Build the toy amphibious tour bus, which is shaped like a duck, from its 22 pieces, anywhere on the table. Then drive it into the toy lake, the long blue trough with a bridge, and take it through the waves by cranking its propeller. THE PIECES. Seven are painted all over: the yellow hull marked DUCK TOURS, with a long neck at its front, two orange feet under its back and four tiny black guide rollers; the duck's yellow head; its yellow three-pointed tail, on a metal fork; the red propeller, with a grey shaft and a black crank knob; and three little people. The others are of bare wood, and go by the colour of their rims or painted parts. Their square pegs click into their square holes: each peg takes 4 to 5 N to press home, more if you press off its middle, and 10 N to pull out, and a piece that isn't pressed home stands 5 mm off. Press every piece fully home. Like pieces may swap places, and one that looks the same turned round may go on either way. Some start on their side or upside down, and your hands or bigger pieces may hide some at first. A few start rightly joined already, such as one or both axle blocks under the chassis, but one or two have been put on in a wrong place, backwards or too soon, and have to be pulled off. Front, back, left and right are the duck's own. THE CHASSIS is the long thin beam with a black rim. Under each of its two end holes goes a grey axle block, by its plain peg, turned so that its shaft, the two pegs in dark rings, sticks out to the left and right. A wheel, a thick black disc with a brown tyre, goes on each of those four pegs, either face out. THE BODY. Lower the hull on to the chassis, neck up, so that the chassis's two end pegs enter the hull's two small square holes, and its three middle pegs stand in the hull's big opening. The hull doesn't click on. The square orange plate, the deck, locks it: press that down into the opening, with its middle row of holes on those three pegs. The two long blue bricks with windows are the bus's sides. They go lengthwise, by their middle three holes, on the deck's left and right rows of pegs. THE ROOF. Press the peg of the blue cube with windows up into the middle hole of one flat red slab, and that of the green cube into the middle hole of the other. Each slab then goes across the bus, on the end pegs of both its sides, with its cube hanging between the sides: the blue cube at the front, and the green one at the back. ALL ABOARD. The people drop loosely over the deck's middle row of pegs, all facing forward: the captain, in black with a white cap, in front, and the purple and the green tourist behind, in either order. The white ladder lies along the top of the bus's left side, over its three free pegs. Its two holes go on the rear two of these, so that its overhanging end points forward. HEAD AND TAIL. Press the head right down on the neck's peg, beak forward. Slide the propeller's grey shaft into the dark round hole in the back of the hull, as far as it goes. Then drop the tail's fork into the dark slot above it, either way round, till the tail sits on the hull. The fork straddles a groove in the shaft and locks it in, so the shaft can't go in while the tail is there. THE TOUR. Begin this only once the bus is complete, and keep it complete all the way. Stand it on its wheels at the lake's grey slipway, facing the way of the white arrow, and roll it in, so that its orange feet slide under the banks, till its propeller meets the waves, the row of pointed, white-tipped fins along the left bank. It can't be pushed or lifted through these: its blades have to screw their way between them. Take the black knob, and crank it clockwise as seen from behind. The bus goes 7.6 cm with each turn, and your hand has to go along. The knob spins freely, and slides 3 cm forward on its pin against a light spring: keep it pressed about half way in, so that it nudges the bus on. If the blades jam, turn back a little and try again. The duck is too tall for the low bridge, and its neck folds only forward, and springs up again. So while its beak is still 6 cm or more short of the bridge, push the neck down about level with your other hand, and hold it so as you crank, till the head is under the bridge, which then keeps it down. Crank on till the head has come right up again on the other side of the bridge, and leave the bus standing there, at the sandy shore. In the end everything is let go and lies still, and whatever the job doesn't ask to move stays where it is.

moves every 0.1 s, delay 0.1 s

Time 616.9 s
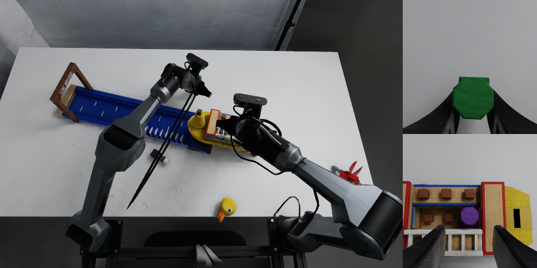C568 R538665326512587547598498478042 L503697382527586543584501446024

L509512498500501500490
L506512500
L504513501
L502515501
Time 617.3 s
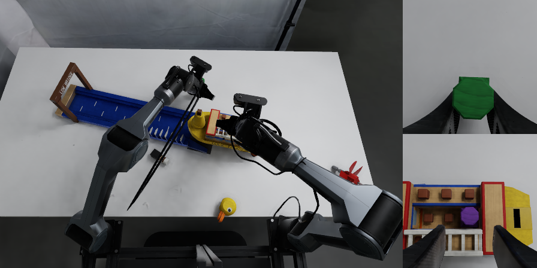C568 R538665326512587547598498478042 L505700381527586542584501445024

L502516501
L501515500
L501512500
L501510500
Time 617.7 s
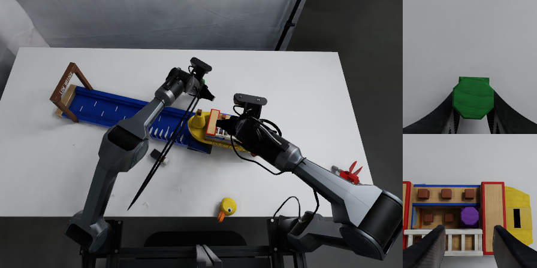C568 R538665326512587547598498478042 L506701381527586543584501445024

L501509501
L501509501
L501509501
L501509501
L501508501
L501508501
L501507501
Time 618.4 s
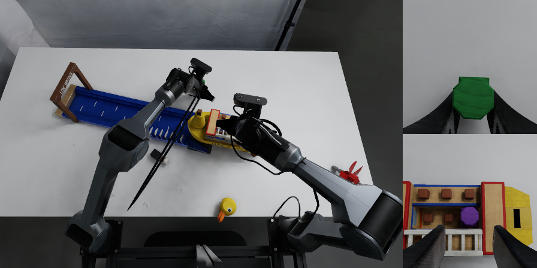C568 R538665326512587547598498478042 L506702381527587542583501445024

L501505501
L501505501
L501505500
L501505500
L501505500
L500505500
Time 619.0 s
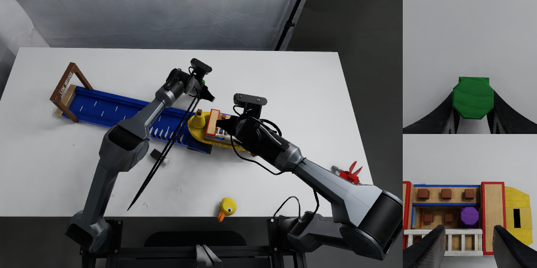C568 R538665326512587547598498478042 L506703381527586543583501445024

L500505500
L500504500
L500503500
L500504500
L500503500
L500503500
L500503500
L500503500
L500503500
L500503500
L500502500
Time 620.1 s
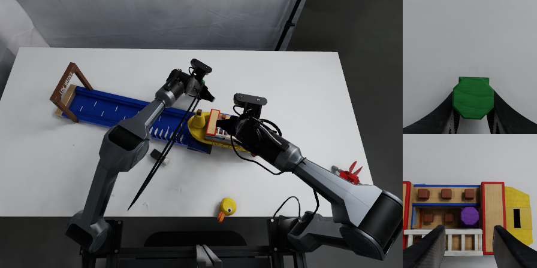C568 R538665326512587547598498478042 L506703381527586543583501445024

hold
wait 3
L500501500
L500503500
L500506501
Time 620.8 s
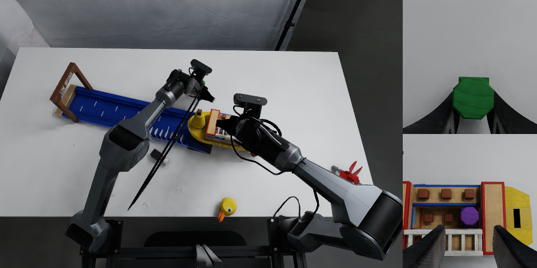C568 R538665326512587547598498478042 L506704381527586543584501445024

L499509501
L499507500
L499507500
L499507501
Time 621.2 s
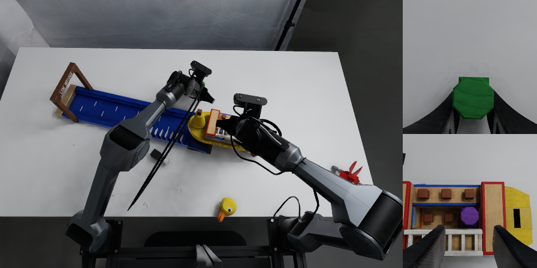C568 R538665326512587547598498478042 L506706381527586543584501445024

L499506501
L499506501500501500490
L499504500
L499502500
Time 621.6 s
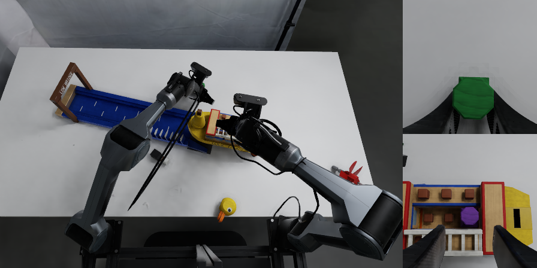C568 R538665326512587547598498478042 L506708381527586543583502445024

hold
hold
L499501500499500500523
L499501500499500500523
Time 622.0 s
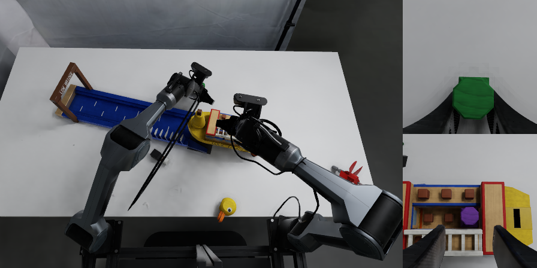C568 R538665326512587547598498478042 L506708381527586543583502444025

L499501500499500500519
hold
hold
hold
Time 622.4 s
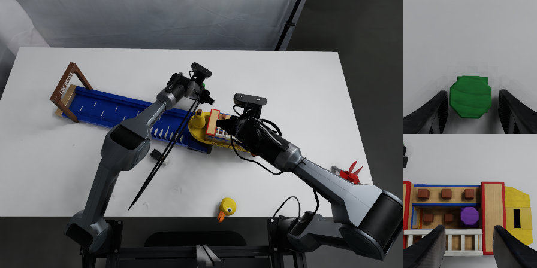C568 R538665326512587547598498478042 L506708381527586542583502444046

hold
hold
hold
hold
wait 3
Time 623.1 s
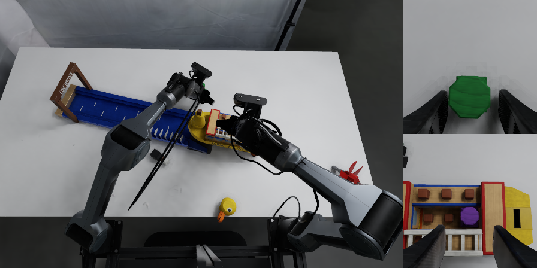C568 R538665326512587547598498478042 L506708381527587542583502444046

L498495497
L495489495
L492479490
L490469488
L491461488502499498500
L493456489503500498500
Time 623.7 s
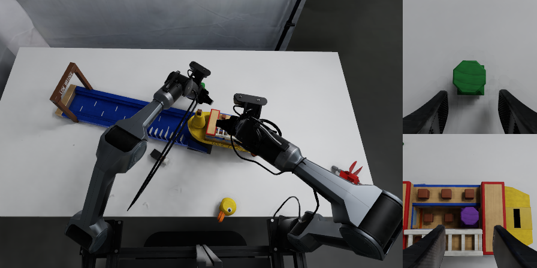C568 R538665326512587547598498478042 L504702378527587542583501444046

L495464491503500498500
L497463491504500497500
L498461490504500497500
L499457489505501497500
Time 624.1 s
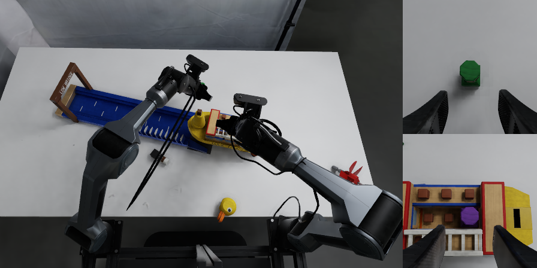C568 R538665326512587547598498478042 L503690376529584545583502444046

L500467492504501497500
L500468489504501497500
L499467485504501498500
L499461482505501497500
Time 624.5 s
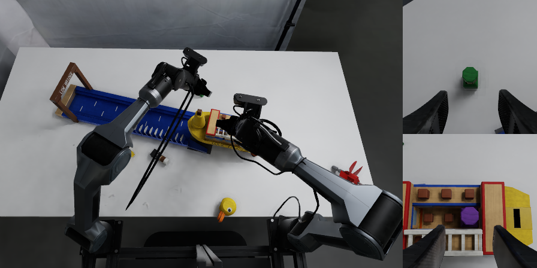C568 R538665326512587547598498478042 L502678374532581549582502443046

L501468485504501498500
L499468483504502498500
L497467480504502498500
L496463477505502498500
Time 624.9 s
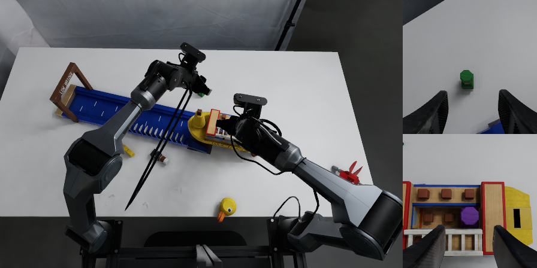C568 R538665326512587547598498478042 L502667370535577553582502443046

L498470481504501498500
R496498504500498501500 L497471479504502498500
R492496507500496502500 L495472476504502498500
R489494509499494503500 L493468472504502498500
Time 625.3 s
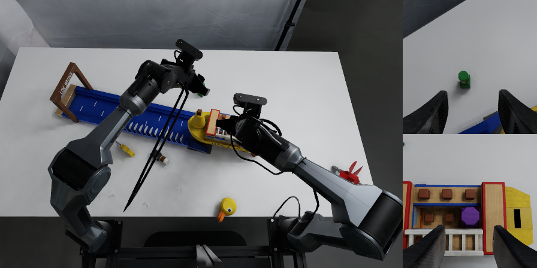C568 R538664326511587547598499479042 L501656364538574556581502442046

R491497507499495502500 L496474478503502498500
R487495512499493503500 L495475476503502498500
R482493516500490504500 L492476472503502498500
R477490520501487505500 L491474466503502498500
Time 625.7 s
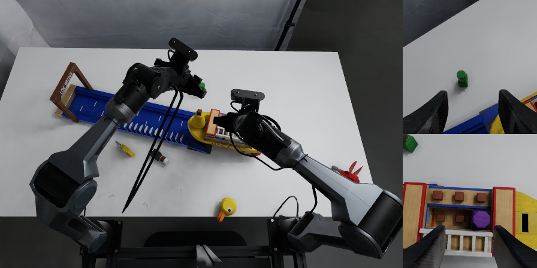C568 R535661328506588547599501485042 L498647357541570558580503441046

R482493515501490503500 L494479474503502498500
R482492517501489503500 L493481472503502498500
R480490519502488504500 L490483468503502499500
R477487523503485505500 L487481463503503499500
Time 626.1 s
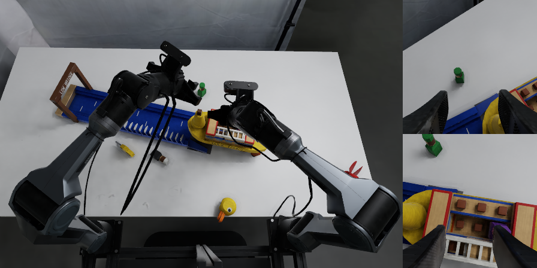C568 R529658333497588547600506497042 L496639348543568560579503439046

R482491518502489504500 L491485472503502499500
R483491518503489503500 L489489471502502499500
R483491520504488503500 L487493466501502500500
R480488524505485504500 L484494460501503500500
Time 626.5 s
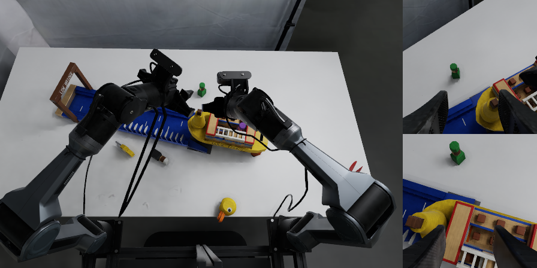C568 R523654338487587548599510510042 L492634338546565560578503437046

R484492520504489503500 L488495470
R485493520504489502500 L487501471
R485494522505488502500 L485507467500502501500
R483493526506485502500 L482511461499503501500
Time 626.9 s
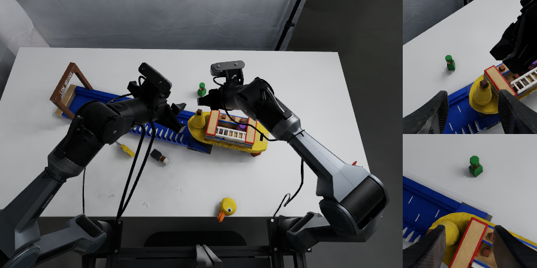C568 R518651343478585549596512523042 L488632327548565559576503435046

R487495521505489502500 L487507472
R488498521505489502500 L488512474499502502500
R488500524506488502500 L488519472498503503500
R487501528507486502500 L485526467497503504500
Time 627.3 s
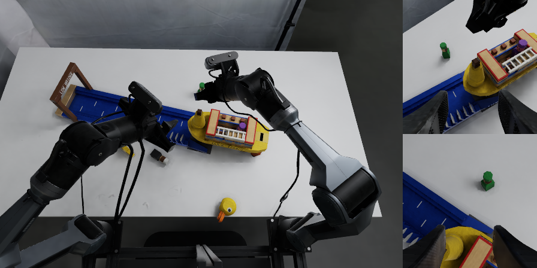C568 R514650349470582548592512537042 L484635317549566557574503433046

R489500522506490502500 L488519477498502503500
R490506525506489501500 L489523480496502504500
R491513531507486500500 L490529480495502505500
R492514531507486499500 L491529481495502505500
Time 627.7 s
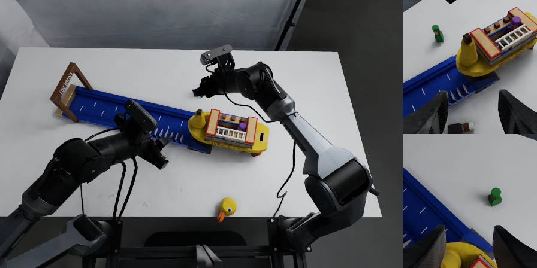C568 R511651356462580547586511550042 L480642309548570553573503431046

R495521531506487499500 L493525486496502504500
R497526531506487499500 L495520491496501504500
R499529531506488499500 L497518493497501504500
R501533530506489498500 L499512495498501502500
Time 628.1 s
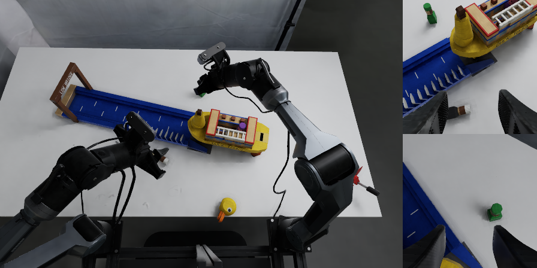C568 R509659364456578544577507564042 L478650305545575549572502430046

R504535528505490498500 L499508496
R505535527505491499500 L499505498
R505524520504495500500 L500504498
R505520517504496500500 L500503498
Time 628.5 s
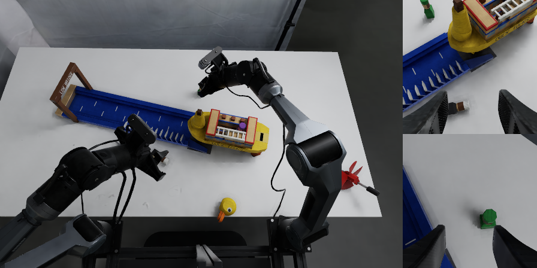C568 R510671371453578540568504573042 L477652304544576547571502430046

R506519515503497500500 L500503499
R506521515503497499500 L500503499
R507521514502498499500 L500502499
R506516513 L500502499
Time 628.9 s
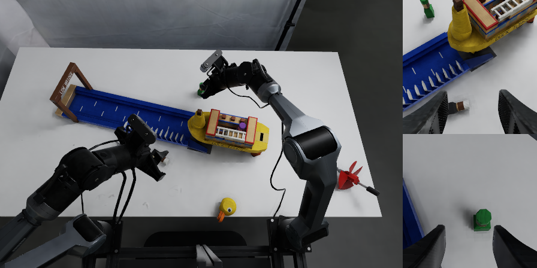C568 R511676374451578539565502576042 L477652304544576547571502430046

R505510511503500500500 L500502499
R504507510 L500502499
R504507509502500500500 L500502499
R505510508 L500502499
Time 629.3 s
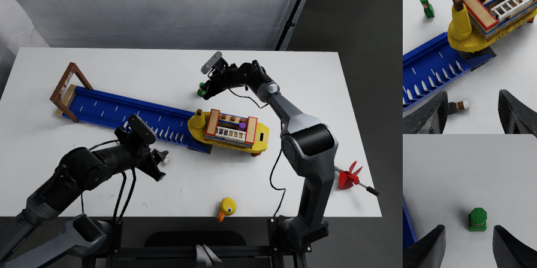C568 R511680376451578539563500578042 L477652304544576547571502430046

R506512508501500500500
R505511508
R505508508
R504506507
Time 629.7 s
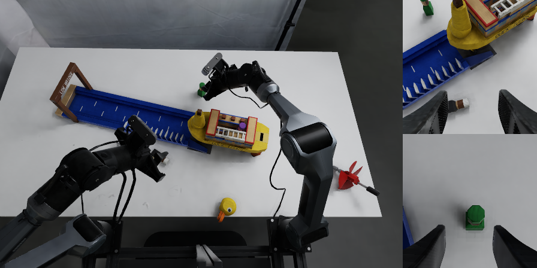C568 R512683377451578539562500579042 L477653304544577547571502430046

R504505506
R504504505
R504504505
R503503504
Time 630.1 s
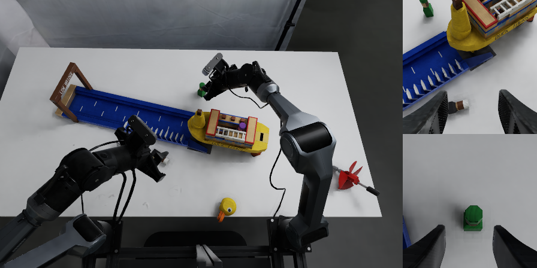C568 R512684377451578539562500579042 L477653304544576547571502430046

R502504503
R502504502
R502503502
R502503502
R502503502
R502503502
R502503502
R502503502
R502503502
R501502501
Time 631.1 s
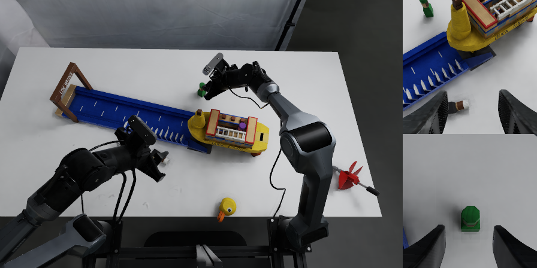C568 R513684378451577540562499578042 L477653304544576547571502430046

hold
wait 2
R497504502500499500500
R493508504
R489513508
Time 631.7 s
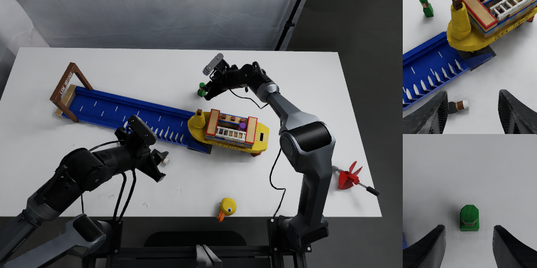C568 R513685378451578540562500578042 L477653304544576547571502430046

R486514512501498500500
R484513512
R483511510
R486508508
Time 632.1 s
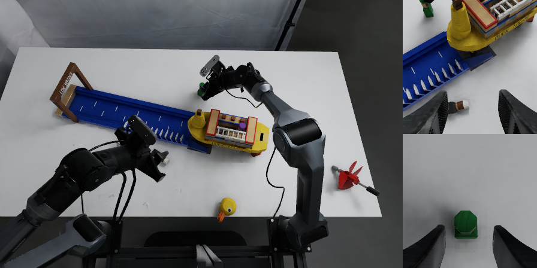C568 R510692382451578539562500579042 L477653304544576547571502430046

R488506506
R491502505
R492500504
R494498503
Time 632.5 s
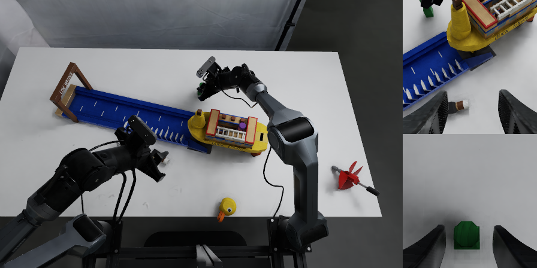C568 R508695383451578538561500579042 L477653304544576547571502430046

R495497502
R495496501
R495496501
R496496501
R496496501
R496496501501500501460
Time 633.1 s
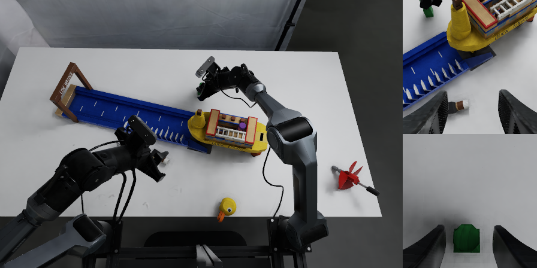C568 R507695384451578539561499579042 L477653304544576547571502430046

R496496501501500501460
R496496501501500501472
R496496500501500500480
R496496500501500500480
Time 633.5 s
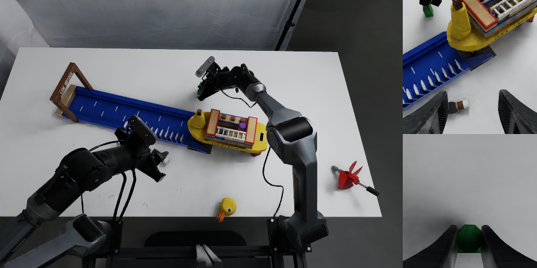C568 R507695384451578539561500579020 L477653304544576547571502430046

R496497500501500500480
R496492500
R497487499
R497478499
R496469499
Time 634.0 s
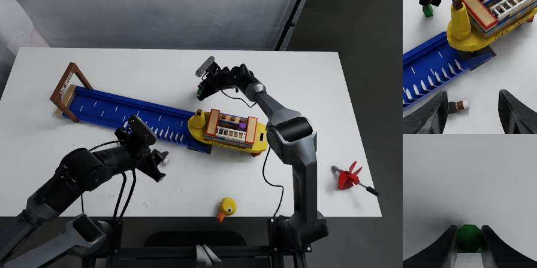C568 R507695384451578539562500578020 L477653304544576547571502430046

R496467498
R496471497
R496481497
R496487497
